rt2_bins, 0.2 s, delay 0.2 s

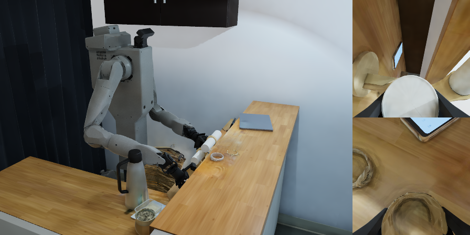R 603 -474 44, 59 26 -76, 41 -91 1, 59. L 592 -111 116, 76 -64 -13, 16 -1 99, 49. Base. Head 0 40. Camera 1034 -1834 960, -33 88 -34, 94 35 0

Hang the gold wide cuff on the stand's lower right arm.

0 119 123 139 146 130 114 107 128 128 128 128 128 128 127 128 128 128 128 128
